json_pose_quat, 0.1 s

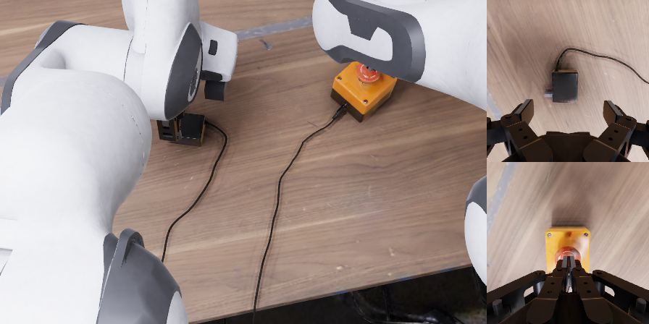R 606 -245 121, -1 0 -100, -85 -52 1, 1. L 596 60 103, 0 0 -100, -94 35 0, 85. Camera 114 67 1046, 37 -8 -93, -21 -98 0
{"right": {"position": [0.606, -0.245, 0.121], "rotation": [0.003, 0.872, -0.490, -0.002], "gripper": 0.001}, "left": {"position": [0.596, 0.060, 0.103], "rotation": [0.001, -0.571, 0.821, 0.002], "gripper": 0.085}}

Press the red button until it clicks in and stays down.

{"right": {"rotation": [0.002, 0.871, -0.491, -0.003], "gripper": 0.000}, "left": {"position": [0.594, 0.061, 0.110], "rotation": [-0.002, -0.571, 0.821, 0.001]}}
